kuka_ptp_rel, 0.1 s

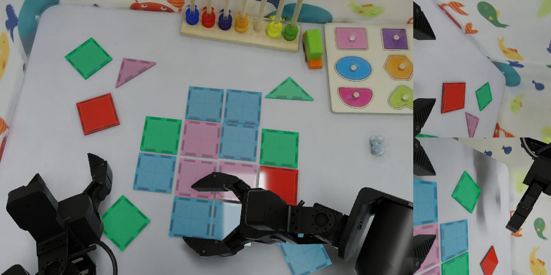R joints -24 -50 63 -128 -30 29 22, 273 83 33, 4 84 -53, 100 -5 0, 87. L joints 45 26 1 -155 48 30 65, 320 305 85, 71 40 -57, 49 -87 0, 87. Camera 159 41 752, 34 4 -94, 10 -99 0

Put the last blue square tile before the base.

R: PTP_REL {A1 1.69, A2 -2.06, A3 -3.10, A4 -2.82, A5 -4.20, A6 2.67, A7 -6.39}
R: GRIP(88.4)
L: GRIP(88.4)
